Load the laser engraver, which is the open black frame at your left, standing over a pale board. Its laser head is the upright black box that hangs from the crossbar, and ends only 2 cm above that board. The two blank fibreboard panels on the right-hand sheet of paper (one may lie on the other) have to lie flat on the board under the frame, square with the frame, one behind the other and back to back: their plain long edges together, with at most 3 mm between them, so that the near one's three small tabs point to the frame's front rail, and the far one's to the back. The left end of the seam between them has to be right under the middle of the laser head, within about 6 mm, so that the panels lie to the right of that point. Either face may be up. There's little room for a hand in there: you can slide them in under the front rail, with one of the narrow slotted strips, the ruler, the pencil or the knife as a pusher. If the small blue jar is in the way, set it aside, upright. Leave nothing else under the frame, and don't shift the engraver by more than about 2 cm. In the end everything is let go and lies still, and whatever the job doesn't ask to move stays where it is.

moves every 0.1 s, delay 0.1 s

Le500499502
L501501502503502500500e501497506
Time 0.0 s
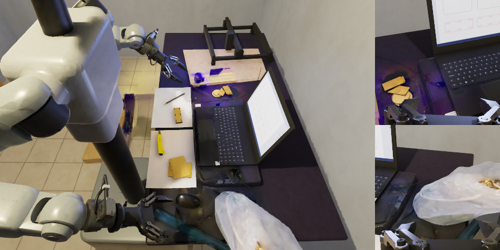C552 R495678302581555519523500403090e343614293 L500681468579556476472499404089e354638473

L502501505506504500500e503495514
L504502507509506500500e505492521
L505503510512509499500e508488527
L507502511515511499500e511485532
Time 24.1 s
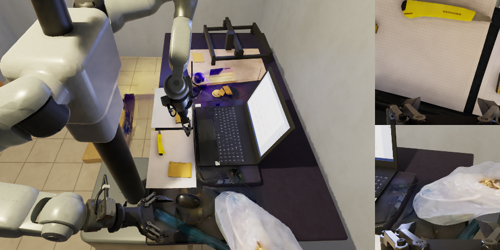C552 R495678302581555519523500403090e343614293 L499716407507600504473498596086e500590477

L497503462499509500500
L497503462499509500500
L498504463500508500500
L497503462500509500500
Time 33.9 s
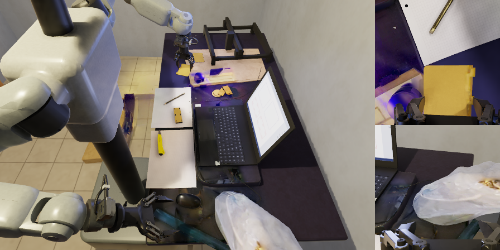C552 R495678302581555519523500403090e343614293 L498708518501600506404499527071e414598527

L502502538500491500490
L502505538500490500490
L501506539501491500490
L501507538501492500490
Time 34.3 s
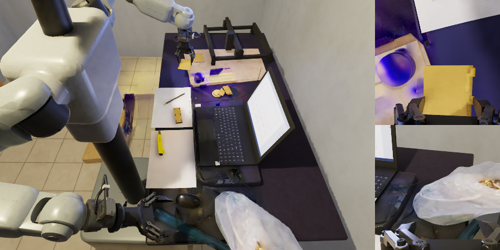C552 R495678302581555519523500403090e343614293 L500709533501600506401500515071e415598528

L500510537500491501490
L500511537500491501490
L499512538501491501490
L498513539501491501490
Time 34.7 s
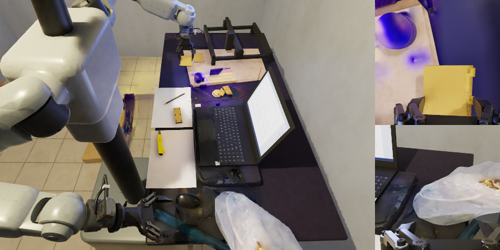C552 R495678302581555519523500403090e343614293 L500713547500600505400500502071e421596528

L498513538501492501490
L498513538501493501490
L498513533501494501490
L498511529502495501490
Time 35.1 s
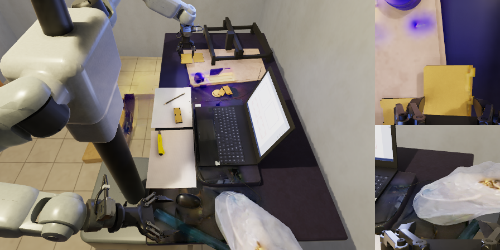C552 R495678302581555519523500403090e343614293 L501718560500600505400500492072e429593527

L497509523501496501490
L498506517501497501490
L498506514
L499506510
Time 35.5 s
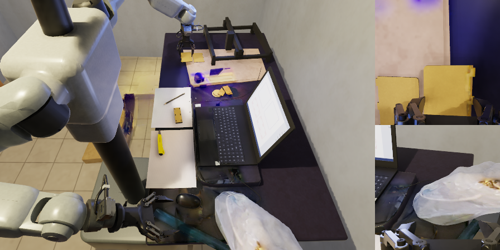C552 R495678302581555519523500403090e343614293 L500721567499600506401500488072e436592527

L499506508
L499505507
L499504506
L499504506
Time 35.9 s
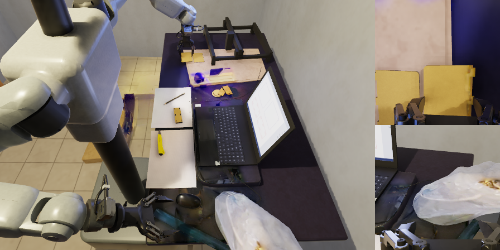C552 R495678302581555519523500403090e343614293 L500723570499600506401500487072e439593526

L500504505
L500504505
L499502503
L499501502
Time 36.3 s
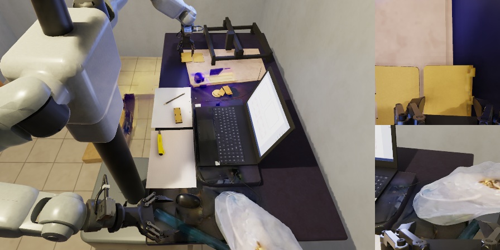C552 R495678302581555519523500403090e343614293 L500724572499600506401500487072e441593525

hold
hold
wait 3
L500502500500502500490
L501504500500503500490
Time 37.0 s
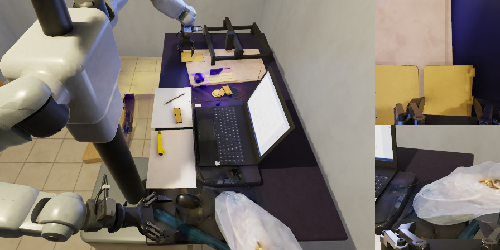C552 R495678302581555519523500403090e343614293 L500725572499600506401500489072e442593525

L500504500
L499503500
L499503501
L500503501
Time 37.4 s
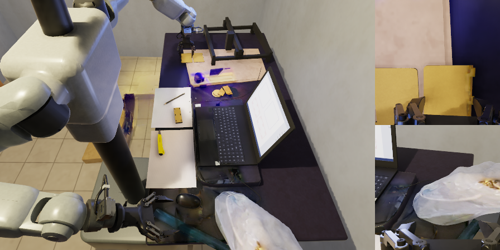C552 R495678302581555519523500403090e343614293 L500726572499600506400500490072e443593525

L500503500
L500503500
L500500500
L500500500
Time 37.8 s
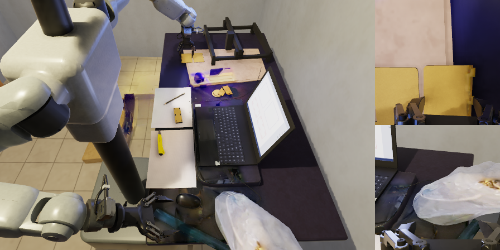C552 R495678302581555519523500403090e343614293 L501726572499600506400500490072e444594525

L500499499
hold
L501499500
L502499502500500502490
L504499502
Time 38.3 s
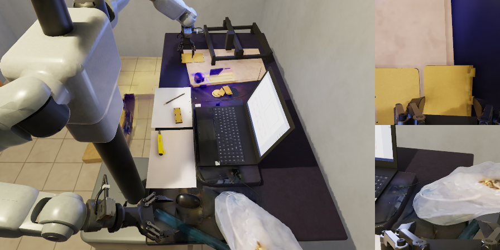C552 R495678302581555519523500403090e343614293 L501726572498600506400499490072e444594525

L506499502
L504499502
L505500501
L505500501
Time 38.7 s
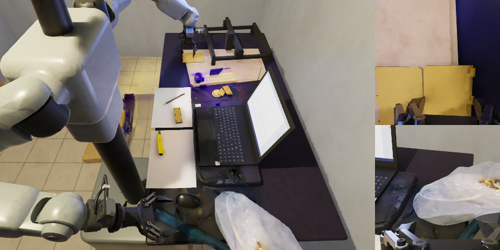C552 R495678302581555519523500403090e343614293 L503726572497600506400498490072e448594524

L505500501
L506499501
L506499500
L506499500
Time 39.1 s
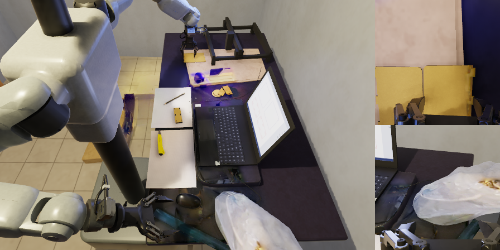C552 R495678302581555519523500403090e343614293 L505726573497600506400498490072e450595523

L505500501
L505500501
L505499501
L506499500
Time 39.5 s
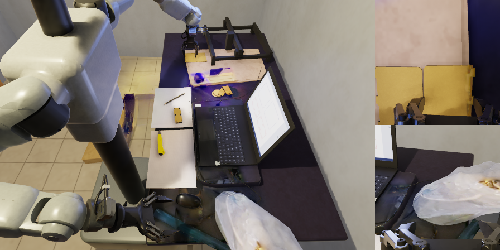C552 R495678302581555519523500403090e343614293 L507726573497600506400498490072e452595522

L506500500
L505500500
L505500501
L506499501
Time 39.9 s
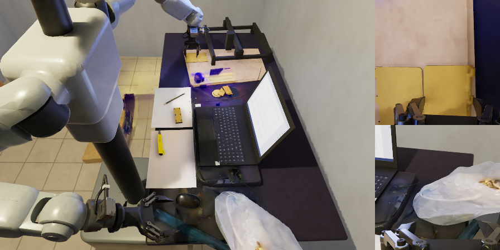C552 R495678302581555519523500403090e343614293 L509726573497600506400498490072e454596521

L506499501
L505499501e510499496
L505500500e510499495
L504499502
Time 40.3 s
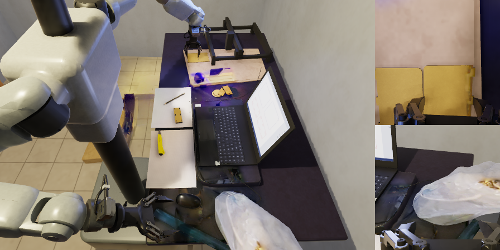C552 R495678302581555519523500403090e343614293 L511726573497600506400498490072e457597520

L505499502
L505500501
L505500501
L505500501
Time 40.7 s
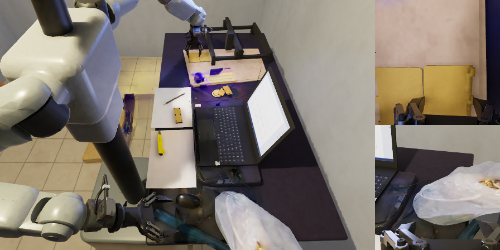C552 R495678302581555519523500403090e343614293 L513726573497600506400498490072e459597519

L505500501
L505499500
L506499500
L504500500
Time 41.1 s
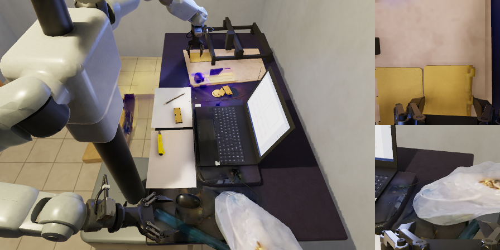C552 R495678302581555519523500403090e343614293 L515726574497600506400498490072e461598518

hold
Le505498498
Le505497498
hold
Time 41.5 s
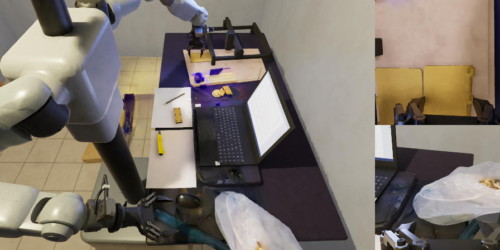C552 R495678302581555519523500403090e343614293 L515726574497600506400498490072e462598517

hold
hold
hold
hold
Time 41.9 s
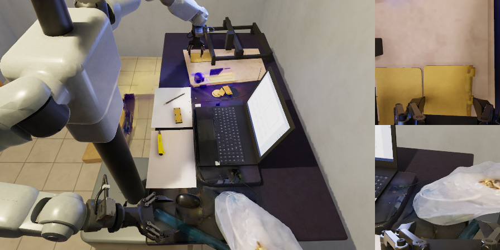C552 R495678302581555519523500403090e343614293 L515726574497600506400498490072e462598517

hold
hold
hold
L501500500500500500514
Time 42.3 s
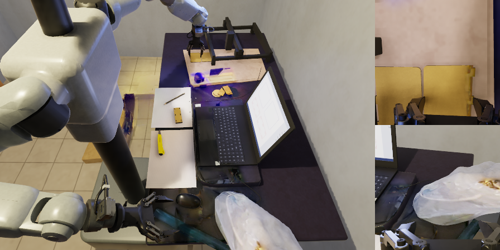C552 R495678302581555519523500403090e343614293 L515726574497600506400498490072e463598517

L500500500500500500508
L499500500500500500505
hold
hold
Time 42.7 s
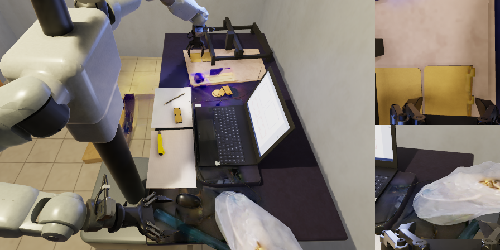C552 R495678302581555519523500403090e343614293 L516726573497600506400498490079e461595518

hold
L498480494
L497461487
L498467473495500498492
L497483461491500498492
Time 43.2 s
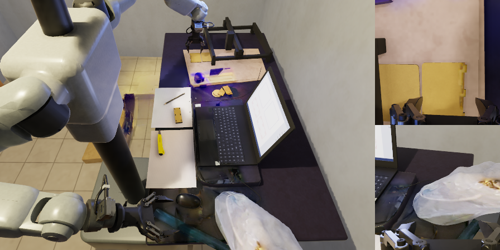C552 R495678302581555519523500403090e343614293 L514715570498600505401498490077e454590521

L493491463491500499494
L494492464492500499491
L493492463492500499492
L493493461491500499494
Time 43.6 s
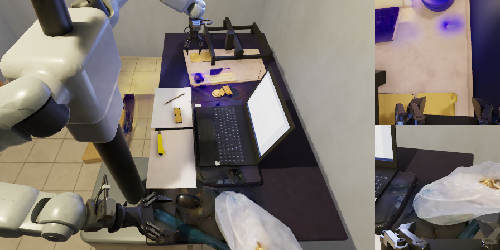C552 R495678302581555519523500403090e343614293 L511712556499600494401498490066e443587525

L493493461491499498490
L494492461492499498492
L495492461492500498494
L496493460492500498493
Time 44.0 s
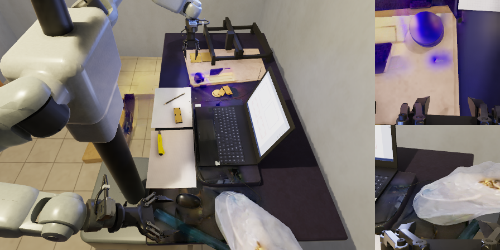C552 R495678302581555519523500403090e343614293 L507709539501598481401499488057e430591527

L494494461491500498494
L494494461491500498500
L494495462492500499500
L494496462492500499500
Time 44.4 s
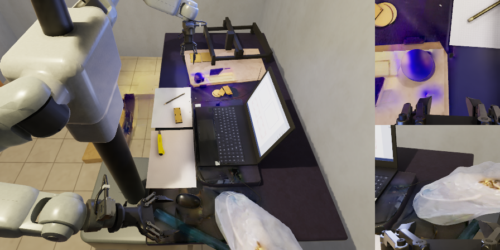C552 R495678302581555519523500403090e343614293 L504708526502596471401499488053e422595528

L494497462492500499500
L493498462492499499500
L493498461491499498500
L493499462491500498500
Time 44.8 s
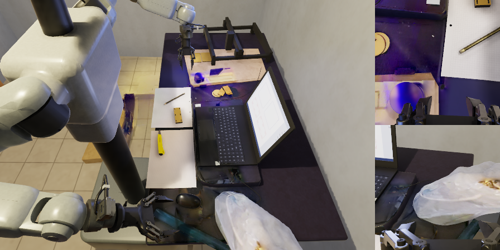C552 R495678302581555519523500403090e343614293 L501707511504592460401499487053e416599527

L493501463492500499500e492503499
L492503462492500499500
L490504463492500500500
L490506464492499500500
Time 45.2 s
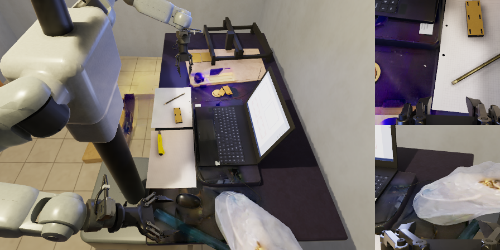C552 R495678302581555519523500403090e343614293 L498708496506586450401499486053e413601527

L491508464492499499500
L489509464492500499500
L489509464492500500500
L490510464492500500500
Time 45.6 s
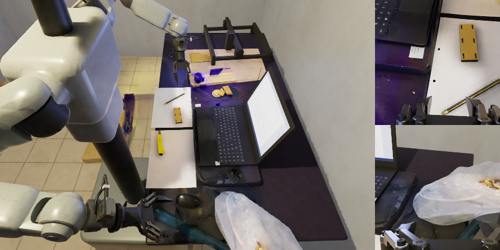C552 R495678302581555519523500403090e343614293 L495711482508580441401499485053e413601527

L490512465493500500500
L489512465493500500500
L488512466493501500500
L489511470493501500500
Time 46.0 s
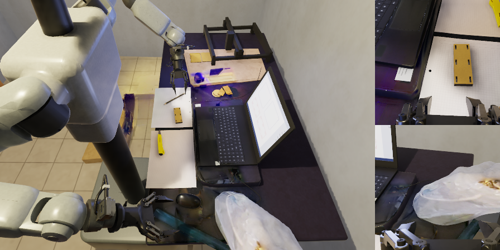C552 R495678302581555519523500403090e343614293 L493716468510573433401499484053e420597528

L491509480496501500500
L491510485e522491498
L493509486499500501500
L495507486
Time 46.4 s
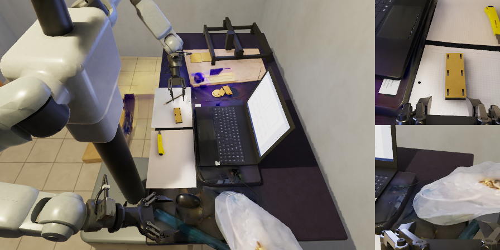C552 R495678302581555519523500403090e343614293 L490720460510571430401499484053e431591527

L496506489
L497505490
L499503492
L499503494
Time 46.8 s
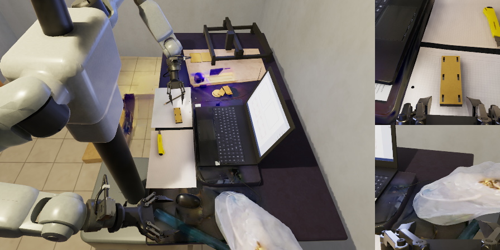C552 R495678302581555519523500403090e343614293 L489722457510571430401498484053e437590526

L499502494
L499503493
L499503493499500500500
L499501495
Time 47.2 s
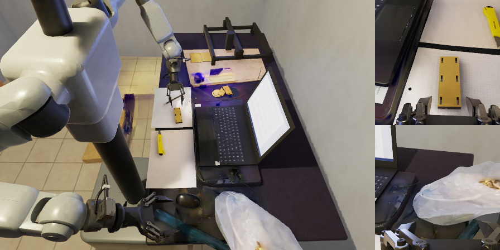C552 R495678302581555519523500403090e343614293 L488723455510570430401498484053e440590526

L500500498
hold
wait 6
L500502499
L500504499
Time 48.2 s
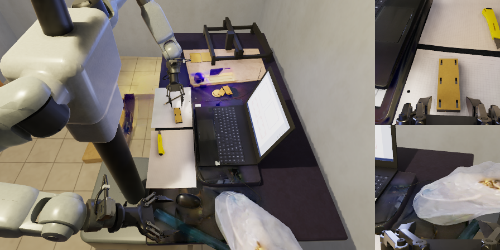C552 R495678302581555519523500403090e343614293 L489723454510570429401498484052e441590525

L500505500
L500506501
L500506501
L499506501
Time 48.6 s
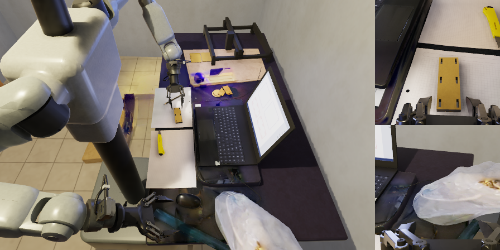C552 R495678302581555519523500403090e343614293 L489725454510570429401498485052e444590525

L500505501
L500505501
L500505501
L500506501
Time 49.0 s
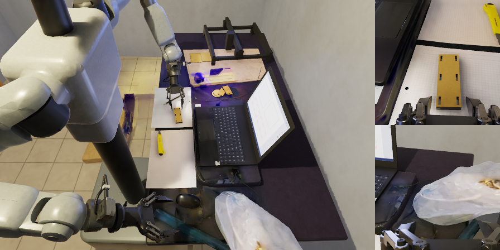C552 R495678302581555519523500403090e343614293 L489727454510570429401498485052e447591524

L500506501
L500505501
L500500500
L500500500500500500500
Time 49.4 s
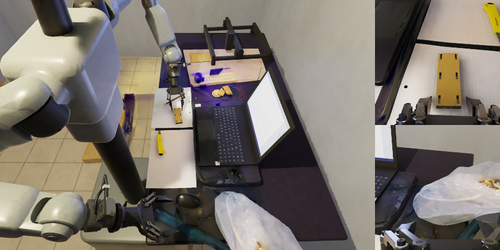C552 R495678302581555519523500403090e343614293 L489728453510570429401498485052e449592523

L500499501
L499500502
hold
hold
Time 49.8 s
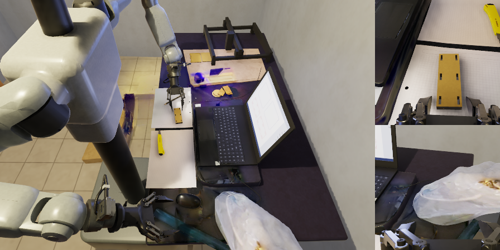C552 R495678302581555519523500403090e343614293 L489728453510569428401499485052e448591523

L499496501
L499492501
L499494499500500500472
L499498499500500500472
L499500500500500500480
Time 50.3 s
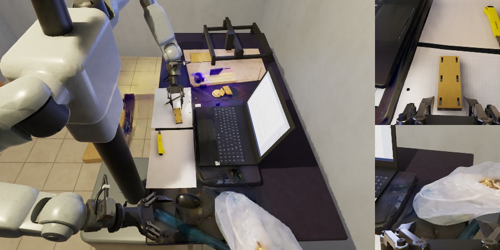C552 R495678302581555519523500403090e343614293 L489726453510569429401499485035e444591525

L499500500500500500491
L499500500500500500491
L499500500500500500491
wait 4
L500480506
L500461513
L504465521500492499490
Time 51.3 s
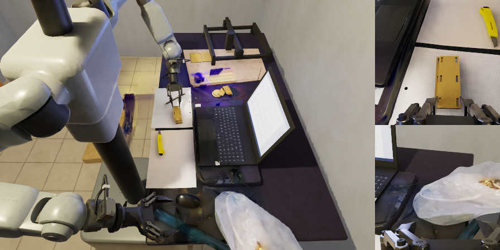C552 R495678302581555519523500403090e343614293 L487719458508571430401497486035e430594525

L507478526499485498490
L507485526499485498490e436529487
L505488531501487499490
L501490534502486500490
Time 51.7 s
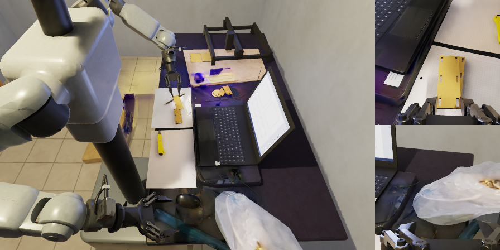C552 R495678302581555519523500403090e343614293 L488713468522570433406498467035e397607523

L499493534502486501490
L500492534501487500490
L500492536501486500490
L499493536501486501490
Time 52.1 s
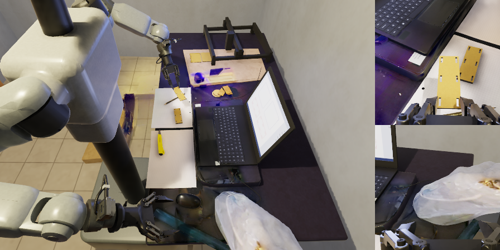C552 R495678302581555519523500403090e343614293 L487710483534572440414498449035e385609518

L499493535501486501490
L499494537502486500490
L498496535502486500490
L499496535501486501490
